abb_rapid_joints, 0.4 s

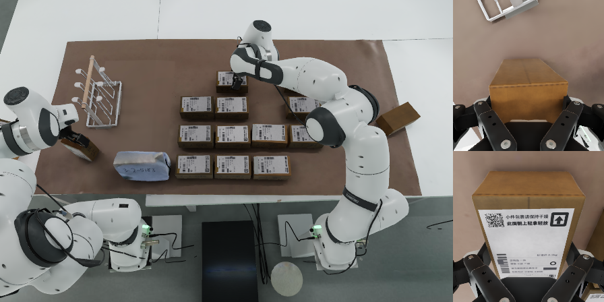R joints 18 40 10 -81 11 130 112, 645 -9 34, 1 30 -95, -100 2 0, 86. L joints 1 -37 25 -157 15 124 38, 306 600 121, 1 0 -100, -36 -93 0, 81. Camera -140 10 1135, 37 1 -93, -1 -100 -1
T_ROB_R: MoveAbsJ [18.1,39.6,9.8,-81.4,10.7,129.8,112.4], vmax, fine, tool0;
T_ROB_R: g_MoveTo 86.1;
T_ROB_L: MoveAbsJ [1.3,-37.1,25.3,-156.7,15.3,123.9,38.4], vmax, fine, tool0;
T_ROB_L: g_MoveTo 81.5;

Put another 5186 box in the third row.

T_ROB_R: MoveAbsJ [17.4,36.1,10.0,-83.6,11.3,128.0,112.4], vmax, fine, tool0;
T_ROB_R: g_MoveTo 88.4;
T_ROB_L: MoveAbsJ [1.0,-38.5,24.5,-153.4,13.7,118.4,37.6], vmax, fine, tool0;
T_ROB_L: g_MoveTo 41.8;
